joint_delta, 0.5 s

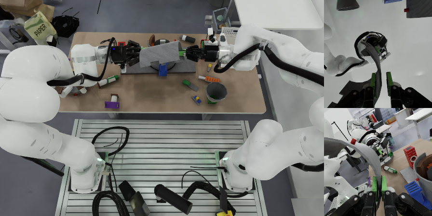R joints 66 -21 -47 -143 90 122 -106, 438 -77 282, 10 99 -7, 91 -12 -40, 5. L joints -16 -7 7 -141 -100 95 -36, 445 85 277, 4 -100 6, 99 5 10, 18. Camera -192 25 1009, 43 -2 -91, 0 -100 2

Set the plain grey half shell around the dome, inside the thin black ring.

R434462620589284613806495 L540419519506649580515499
